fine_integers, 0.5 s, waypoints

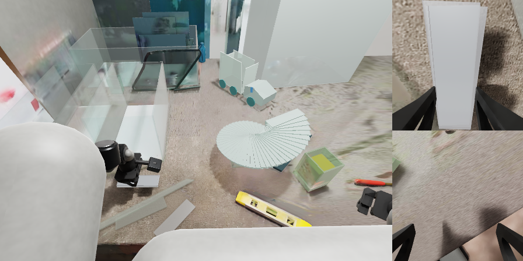R 270 -439 98, 35 -23 -91, -54 -84 0, 89. L 433 289 27, -1 0 -100, -100 2 1, 42. Base. Camera 65 58 650, 70 1 -71, -1 -100 -2
26987,-43901,9830,28342,-8389,6166,8914,43325,28851,2664,21972,-22385,-41,4205,0,0,0

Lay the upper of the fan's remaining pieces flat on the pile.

26970,-43896,9809,28343,-8391,6167,8912,43521,28684,2742,21950,-22404,49,5564,-4,7,2
